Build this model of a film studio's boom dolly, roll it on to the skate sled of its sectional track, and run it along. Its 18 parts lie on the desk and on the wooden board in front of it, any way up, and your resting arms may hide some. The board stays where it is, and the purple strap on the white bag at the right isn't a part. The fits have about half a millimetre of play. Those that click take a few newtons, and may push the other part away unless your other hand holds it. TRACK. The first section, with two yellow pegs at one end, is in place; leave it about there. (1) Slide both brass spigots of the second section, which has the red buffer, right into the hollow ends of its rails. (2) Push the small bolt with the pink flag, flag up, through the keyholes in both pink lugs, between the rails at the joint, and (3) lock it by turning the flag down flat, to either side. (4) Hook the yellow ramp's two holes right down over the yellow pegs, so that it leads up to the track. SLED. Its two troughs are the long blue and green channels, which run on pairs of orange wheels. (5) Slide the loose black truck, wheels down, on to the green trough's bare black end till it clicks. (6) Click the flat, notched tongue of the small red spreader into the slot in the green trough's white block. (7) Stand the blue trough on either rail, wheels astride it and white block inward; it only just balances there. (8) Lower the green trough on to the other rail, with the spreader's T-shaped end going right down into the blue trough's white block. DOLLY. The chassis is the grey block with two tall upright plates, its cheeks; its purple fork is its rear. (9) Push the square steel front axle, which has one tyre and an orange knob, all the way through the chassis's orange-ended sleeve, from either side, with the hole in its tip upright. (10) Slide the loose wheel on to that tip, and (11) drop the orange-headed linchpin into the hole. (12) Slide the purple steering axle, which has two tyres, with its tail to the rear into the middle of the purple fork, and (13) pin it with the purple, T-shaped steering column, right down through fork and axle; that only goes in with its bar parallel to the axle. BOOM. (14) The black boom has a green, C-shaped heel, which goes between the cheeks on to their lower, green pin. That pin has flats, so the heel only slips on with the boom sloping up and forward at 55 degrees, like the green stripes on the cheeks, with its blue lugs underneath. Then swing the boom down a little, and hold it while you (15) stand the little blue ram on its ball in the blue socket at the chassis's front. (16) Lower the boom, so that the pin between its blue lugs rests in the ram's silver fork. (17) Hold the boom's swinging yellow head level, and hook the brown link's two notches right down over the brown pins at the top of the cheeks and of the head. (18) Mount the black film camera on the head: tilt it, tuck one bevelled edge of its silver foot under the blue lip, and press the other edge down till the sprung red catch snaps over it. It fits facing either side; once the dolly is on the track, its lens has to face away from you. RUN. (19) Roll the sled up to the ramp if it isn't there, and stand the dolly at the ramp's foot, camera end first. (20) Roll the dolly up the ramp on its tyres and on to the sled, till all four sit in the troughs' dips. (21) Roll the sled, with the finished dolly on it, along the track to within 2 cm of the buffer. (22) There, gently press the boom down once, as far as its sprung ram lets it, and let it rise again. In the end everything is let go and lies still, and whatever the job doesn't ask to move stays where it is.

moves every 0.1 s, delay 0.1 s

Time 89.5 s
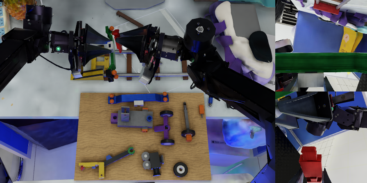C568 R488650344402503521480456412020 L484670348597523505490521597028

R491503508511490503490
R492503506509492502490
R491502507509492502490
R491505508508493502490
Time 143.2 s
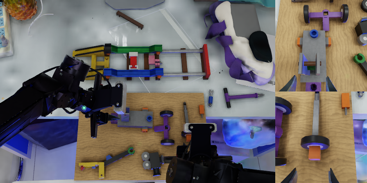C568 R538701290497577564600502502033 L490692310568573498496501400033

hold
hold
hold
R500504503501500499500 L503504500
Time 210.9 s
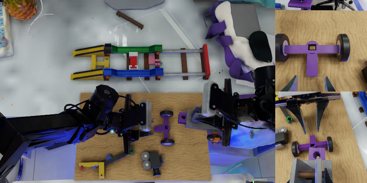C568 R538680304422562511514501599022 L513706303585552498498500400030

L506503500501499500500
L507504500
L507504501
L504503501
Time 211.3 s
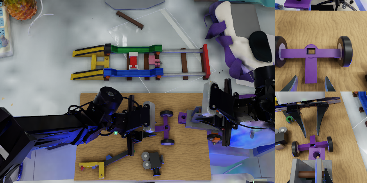C568 R538680304422562511514501599022 L516708303585552499498500400030

L504503500
L505503500
L503502500500500500470
L501501501500500500470
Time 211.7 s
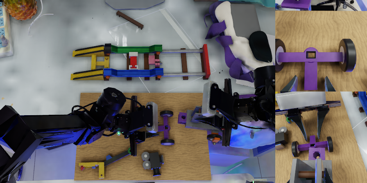C568 R538680304422562511514501599022 L518709303585552499499500400023

L500500501500500500484
L500500501500500500487
L499501500500500500487
L499501500500500500487
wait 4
L500497500
L500493500
L499485503501501505490
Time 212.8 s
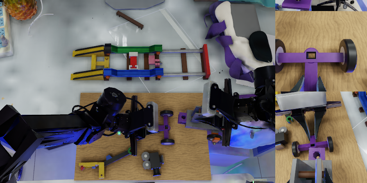C568 R538680304422562511514501599022 L518709303585552499499500400014

L500476506502502510490
L499474508503504515490
L497479506502506520490
L498483503501507522490
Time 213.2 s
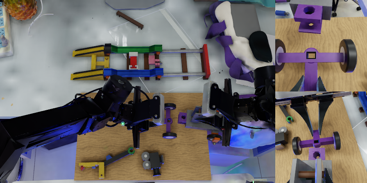C568 R538680304422562511514501599022 L518700307578562498496502400014

L499484500501507522490
L499491497500507519490
L497494497499506516490
L496498497499503510490
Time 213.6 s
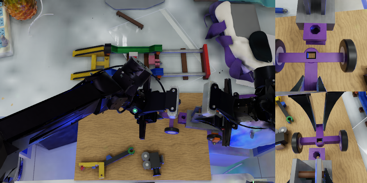C568 R538680304422562511514501599022 L520693309561579493487501401014

L496499497500501505490
L498500497
L500498498
L500498498
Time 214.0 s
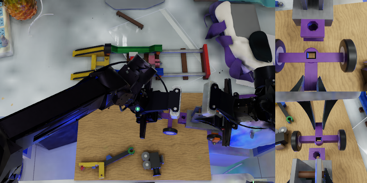C568 R538680304422562511514501599022 L519694308556582492486499401014

L500498498
L500498499
L500498500
L500498500
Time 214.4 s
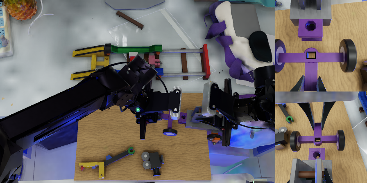C568 R538680304422562511514501599022 L519694308556583491486499401014

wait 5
L502499500
L504499499
L506499499
L506501498
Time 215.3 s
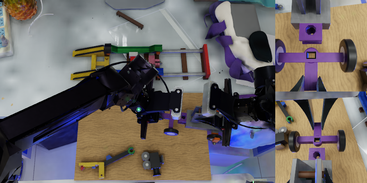C568 R538680304422562511514501599022 L520692308556582492485500401014

L504503499
L501504500
L500503501
L500503501
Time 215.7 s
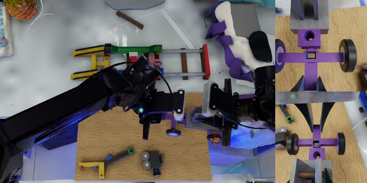C568 R538680304422562511514501599022 L521692307556582492485501401014

L500503501
L500504501
L500503501
hold
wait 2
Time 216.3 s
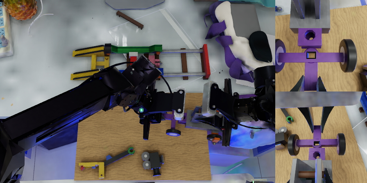C568 R538680304422562511514501599022 L521693307556582492485500401014

hold
L501500501500500499490
L503500500
L505499499
L506499498
L506499498
L507499498
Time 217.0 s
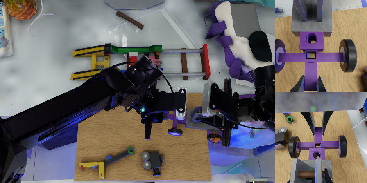C568 R538680304422562511514500599022 L522693308556582492486500401014

L508499497
L509499497
L508499498
L507499499
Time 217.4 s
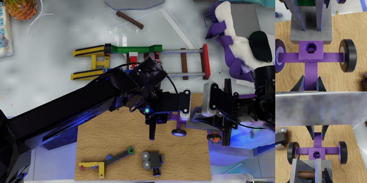C568 R538680304422562511514500599022 L525693307556582492485500401014

L505500499
L503500498
L501499499
L501499499
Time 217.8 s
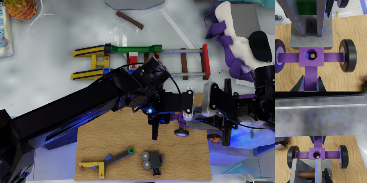C568 R538680304422562511514500599022 L526693307556582492486500401014

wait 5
L501500499500500500514
L500500499500500500510
L500499500500500500507
hold
hold
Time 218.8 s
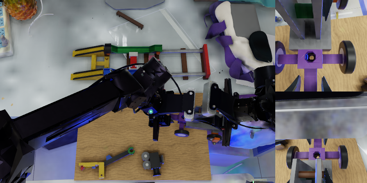C568 R538680304422562511514500599022 L527693307557582492485500401023

hold
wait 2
L497498500
L496495500
L491488502500500499500
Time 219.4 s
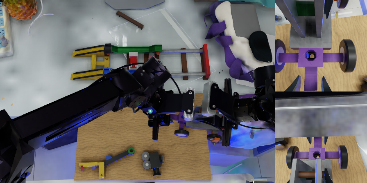C568 R538680304422562511514500599022 L526693307556582492486500401023

L486482504500500498500
L483483509499498492500
L481488512497496488500
R499501501500504500490 L483492517497494484500
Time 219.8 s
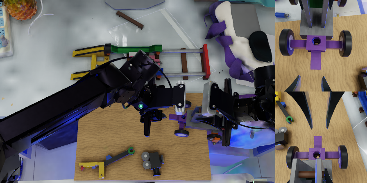C568 R538680304422562511514500599022 L520688309560579493489499401023

R497502503499507499490 L485492519498494481500
R495503506500513499490 L486492520499495480500
R495505509500517499490 L486492520500495480500
R495505512500520500490 L486491520501496480500
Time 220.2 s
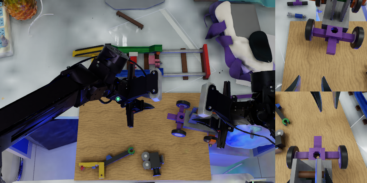C568 R536681304424563518523501597022 L512687316576565497498498400023

R495504514500521500490 L486491520501497481500
R496502515501522500490 L485491520502498481500
R496502516502522500490 L484491520503498482500
R496501517502523500490 L488492515504499485500
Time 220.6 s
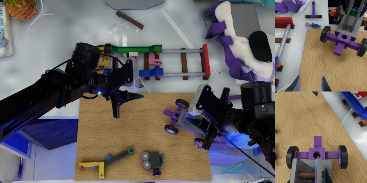C568 R533684306430564533544502590022 L505685324588547503504499400023

R497501518503523500490 L492494511503501489500
R497499519504524501490 L497497505502502494500
R498499519504524501490 L499498501501501497500
R497497519504525501490 L501499498
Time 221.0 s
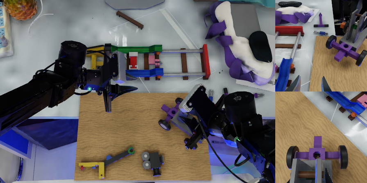C568 R530687308441565547564503577022 L502684328593536506505502400023

R498496520505525501490 L501500498
R498496520505526501490 L501499499
R499496520506526501490 L501499499
R498495520506526502490 L501499499
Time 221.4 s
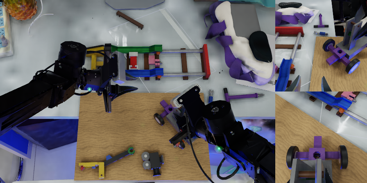C568 R528691310455567559581502559022 L502684328593536506505503400023

R499492521507525502490
R500488519507520503490
R501487518507518503490
R500489516507518502490
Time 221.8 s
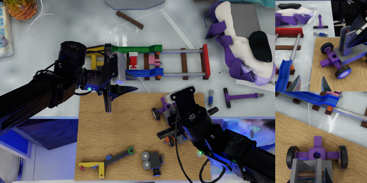C568 R526693313469568567591501541022 L502683328593535506505503400023

R500491516507519501490
R501490516507518501490
R502491514507517501490
R504491511507513501490
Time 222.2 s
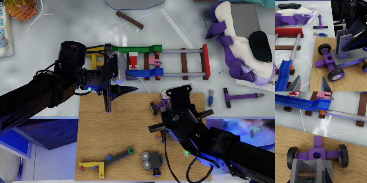C568 R524693315480567572597501526022 L502683328593535505505503400023

R506491509506509500490
R506491508506506500490
R506491508506505499490
R506491508506505499490
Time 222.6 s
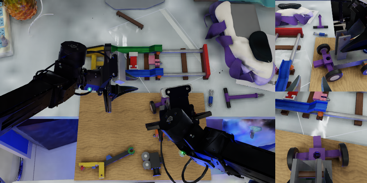C568 R523693316483566573598502522022 L502683328593535505505503400023

R506491508506505499490
R505492508505504500490
R503493506504503500490
R501495503503502500490
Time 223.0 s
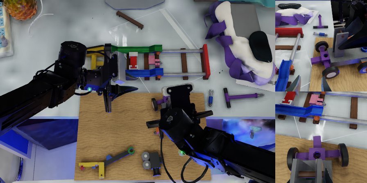C568 R525692317486564576598500519022 L502683328593535505505503400023

R501497502
R500498501
hold
hold
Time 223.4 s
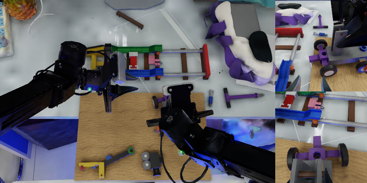C568 R525691318487562577598500517022 L502683328593535505505503400023

hold
R500502500
R500504500
R500507500500500501490
R501510500
R500508500
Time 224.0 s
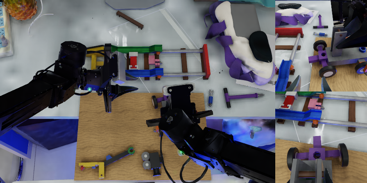C568 R525692318486562577599500517022 L502683328593535505505503400023

R500505500
R500503499
R500504499
R500504498
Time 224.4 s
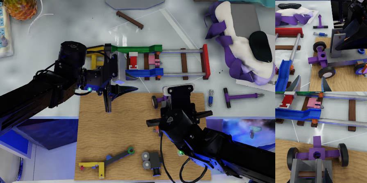C568 R525693318486561578599501517022 L502683328593535505505503400023

R500503498
R500502499
R499502499
hold
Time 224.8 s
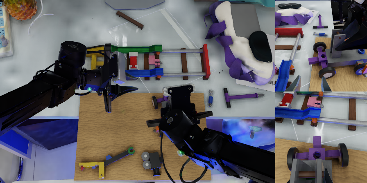C568 R525693318486562577599501517022 L502683328593535505505503400023

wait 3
R500501499499500500514
R500501499499500500514
R500501499499500500512
R500502499
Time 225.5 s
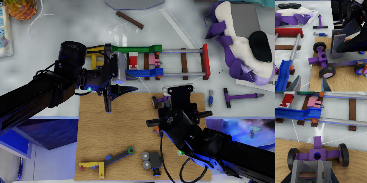C568 R525693318486562578599501517034 L502683328593535505505503400023

R500502499
R501502499
R501502499
R501499497
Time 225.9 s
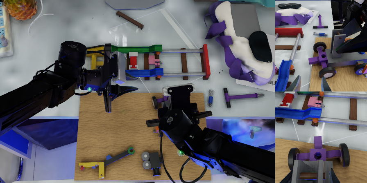C568 R525693318486562577599501517035 L502683328593535505505503400023

R501496495
R502488489
R504482485
R507479482500500498500
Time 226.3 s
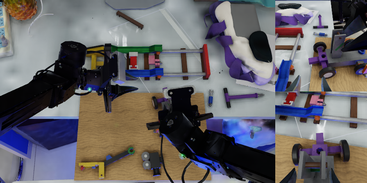C568 R524691315485563576598502518035 L502683328593535505505503400023

R509481481499498496500
R511492487495494493500
R512502494492490491500
R512508497491487489507
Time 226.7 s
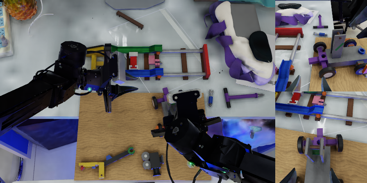C568 R527685310484566574597499522035 L502683328593535505505503400023

R512507498491485489507
R513506499492484488508
R514506499492484487500
R515506499493484487505
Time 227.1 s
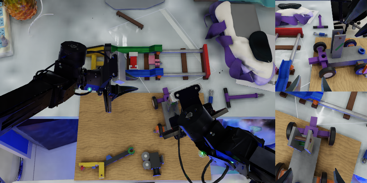C568 R532687310482575563592490538044 L502683328593535505505503400023

R517505499493484486500
R518505500493484486505
R518505501492484486500
R519506501492484486506
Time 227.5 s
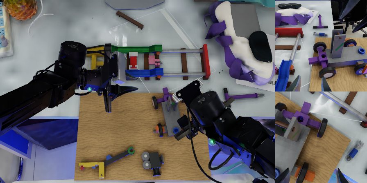C568 R539689311485583554581479554050 L502683328593535505505503400023

R519505501492484486500
R520505502492485486505
R520505503491485486500
R520506503491485486505
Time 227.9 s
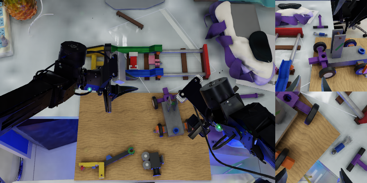C568 R547690313492589544567472569056 L502683328593535505505503400023

R519506503491485487500
R519507504490485487505
R519507505489485488500
R518509505489485488505
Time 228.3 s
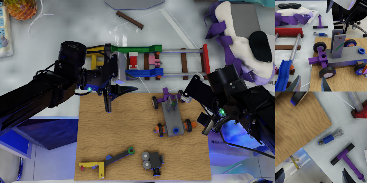C568 R554692316501594534550470582062 L502683328593535505505503400023

R517509504489485488500
R516510505488485488500
R517510506488485488500
R516511506488485488505
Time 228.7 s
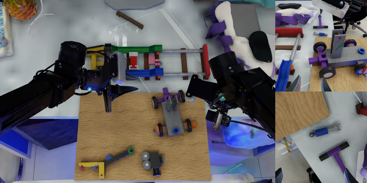C568 R560696319510597522531476592066 L502683328593535505505503400023

R516511506488485489505
R515512507488485489506
R513511506488486489500
R509508503491490492500
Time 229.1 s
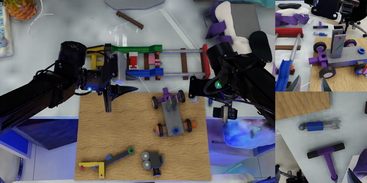C568 R565700323521597512511485598073 L502683328593535505505503400023

R508507501493492494500
R507506501493493495500
R506506502493493495500
R506506501494494495500
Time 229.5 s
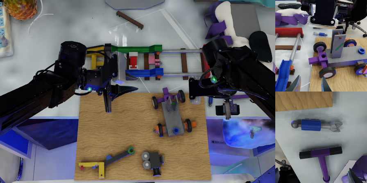C568 R567703325527596507501492600074 L502683328593535505505503400023

R505505499495495496500
R505504500495495496500
R505504501494494495500
R505505500494495495500
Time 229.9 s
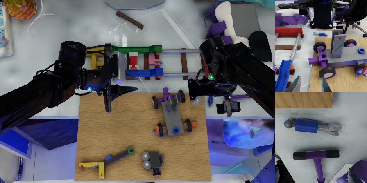C568 R568704327531595505495496600074 L502683328593535505505503400023

R504503497496497497500
R503501496497498499500
R502500496
R502500496
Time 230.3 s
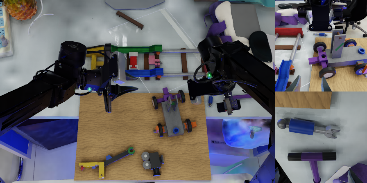C568 R569705328533594504492499600074 L502683328593535505505503400023

R502500496
R502500496
R501500497
R501500498
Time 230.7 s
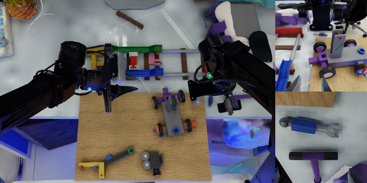C568 R569705328534594503491500600074 L502683328593535505505503400023

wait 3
R501504499500501499500
R502509500
R502508500
R502507502501501499500
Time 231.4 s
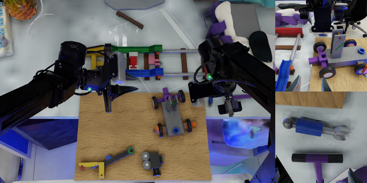C568 R570707327535594501491502600074 L502683328593535505505503400023

R502507502
R503508501
R503508501501502499500
R502505501
